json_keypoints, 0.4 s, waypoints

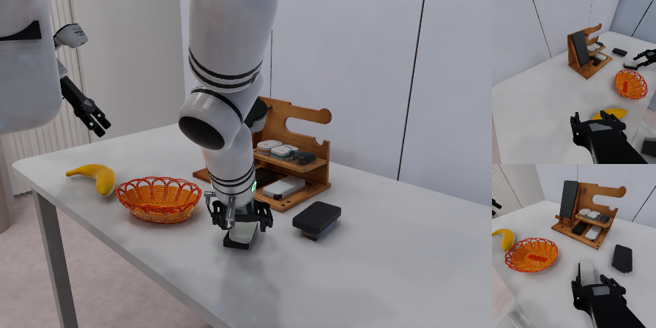R 279 -212 41, 52 37 -77, 59 -81 1, 58. L 293 252 119, 44 -37 -82, -65 -76 0, 61. Camera -152 -612 371, 69 63 -35, 67 -74 0
{"right": {"points": [216.2, -257.1, 133.4, 255.6, -180.6, 41.0, 301.9, -243.8, 41.6]}, "left": {"points": [240.2, 296.9, 217.0, 266.2, 221.7, 118.5, 318.8, 282.9, 118.8]}}

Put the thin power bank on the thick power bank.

{"right": {"points": [219.5, -252.7, 126.0, 259.1, -176.6, 33.9, 303.9, -238.1, 33.8]}, "left": {"points": [240.0, 296.7, 216.9, 265.5, 221.1, 118.4, 319.0, 283.2, 118.7]}}
